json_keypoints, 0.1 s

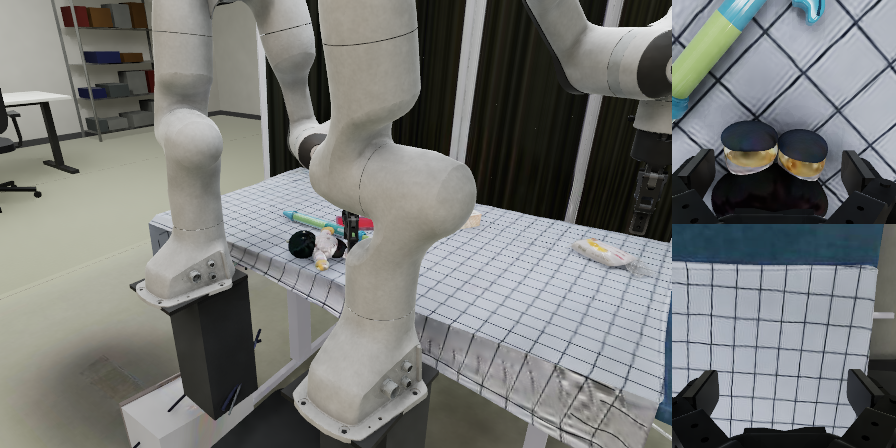R 371 -524 235, 0 0 -100, -100 -9 0, 85. L 306 56 33, -1 0 -100, -71 -71 1, 85. Camera -482 -571 520, 70 60 -39, 65 -76 0
{"right": {"points": [370.7, -524.1, 355.1, 423.0, -519.9, 235.1, 318.6, -529.0, 235.1]}, "left": {"points": [307.6, 55.1, 153.1, 269.2, 18.4, 33.5, 343.2, 92.7, 32.8]}}

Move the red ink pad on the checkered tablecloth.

{"right": {"points": [370.5, -523.9, 355.0, 422.9, -519.7, 235.0, 318.3, -528.8, 235.0]}, "left": {"points": [311.9, 60.3, 230.5, 274.4, 24.4, 110.3, 349.0, 98.3, 110.8]}}
